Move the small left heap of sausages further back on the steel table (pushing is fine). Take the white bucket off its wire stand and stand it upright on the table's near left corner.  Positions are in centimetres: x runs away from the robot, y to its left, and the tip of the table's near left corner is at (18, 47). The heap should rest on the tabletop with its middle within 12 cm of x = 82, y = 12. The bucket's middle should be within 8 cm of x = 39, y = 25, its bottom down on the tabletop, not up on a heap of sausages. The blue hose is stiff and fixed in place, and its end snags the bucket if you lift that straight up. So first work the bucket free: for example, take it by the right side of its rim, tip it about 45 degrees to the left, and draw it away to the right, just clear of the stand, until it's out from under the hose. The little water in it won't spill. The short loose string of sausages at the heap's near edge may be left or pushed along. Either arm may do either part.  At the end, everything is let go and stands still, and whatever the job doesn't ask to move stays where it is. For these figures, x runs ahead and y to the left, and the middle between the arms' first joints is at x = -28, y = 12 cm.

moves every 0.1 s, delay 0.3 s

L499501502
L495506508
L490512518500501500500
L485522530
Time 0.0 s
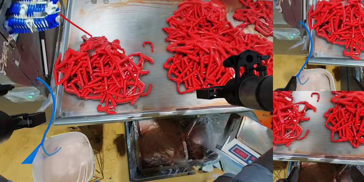C562 R572619314492587548599500516088 L430619288492588547599501516088

L482532542499503500500
L481544555499503500500
L484556566499504500500
L490568575499504500500
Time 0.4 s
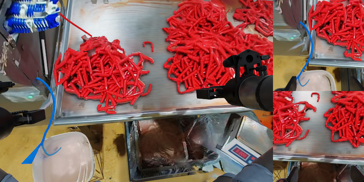C562 R572619314492587548599500516088 L428622292492588547599501515088

L498580582500505500500
L510591585500505500500
L523600585500505500500
L522580564500504500500
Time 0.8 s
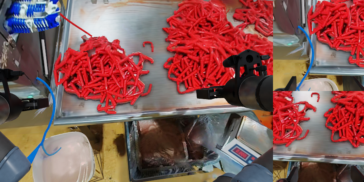C562 R572619314492587548599500516088 L424634307494588547599501512088

L533584560501504500500
L543589556501504500500
L554598554501505500500
L565605549501505500500
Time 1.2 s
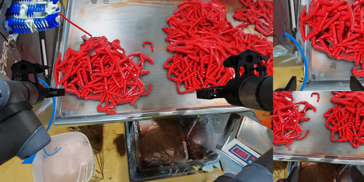C562 R572619314492587548599500516088 L426655326495588547600501508088

L553582535501504500500
L558580527501504500500
L559577519501503499500
L563577513502503499500
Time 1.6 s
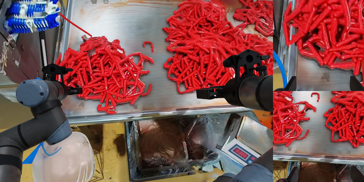C562 R572619314492587548599500516088 L437677339497588548600501504088

L563575508502503499500
L558567503502503499500
L549555499
L537540498
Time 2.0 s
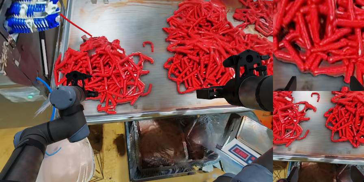C562 R572619314492587548599500516088 L451696345499587549600500502088

L524525497
L514514498
L507507499
L503504499
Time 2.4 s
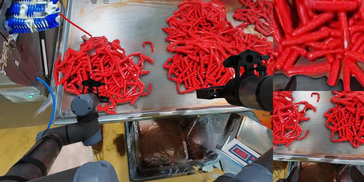C562 R572619314492587548599500516088 L463710346500587550600500500088

L502502500
hold
hold
hold
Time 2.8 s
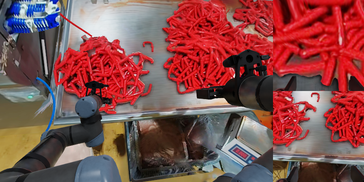C562 R572619314492587548599500516088 L466713346501587550600500499088

L500503505
L500506510
L500506511
L500507515
L500508517
L500507515
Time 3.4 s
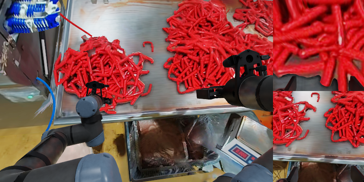C562 R572619314492587548599500516088 L466714346501587550600500499088

L500508516
L500509518
L500508515
L500508517
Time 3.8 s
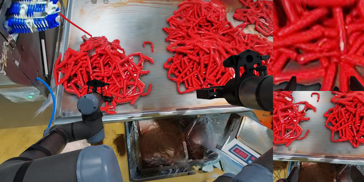C562 R572619314492587548599500516088 L466716350501587550600500499088

L500509518
L500507515
L499505517
L499503518
